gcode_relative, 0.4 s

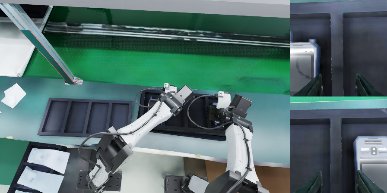R 352 -333 126, 56 -2 -83, -3 -100 0, 39. L 362 -95 121, 40 0 -92, -4 -100 -2, 39. Camera 76 11 837, 42 0 -91, 5 -100 2

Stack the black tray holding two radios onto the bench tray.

T1 G91 G1 X-1.4 Y2.9 Z-16.6 A0.0 B0.0 C0.0 S38.0
T2 G91 G1 X-0.7 Y-0.7 Z-16.5 A0.0 B0.0 C0.0 S38.2
